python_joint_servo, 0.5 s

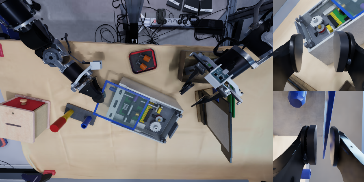R joints 2 39 -36 80 -52 -28 21, 329 -131 102, 72 70 -1, 1 1 100, 15. L joints -18 -76 61 126 -27 16 -2, 288 143 198, 75 -62 -23, -65 -62 -45, 37. Camera 148 1 553, 32 -1 -95, -1 100 -2
right.servo_j([0.043, 0.686, -0.626, 1.399, -0.908, -0.495, 0.364])
right.gripper.move(0.015)
left.servo_j([-0.319, -1.335, 1.067, 2.194, -0.467, 0.274, -0.030])
left.gripper.move(0.037)

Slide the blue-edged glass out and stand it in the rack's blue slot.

right.servo_j([0.038, 0.670, -0.601, 1.399, -0.918, -0.490, 0.377])
right.gripper.move(0.000)
left.gripper.move(0.036)
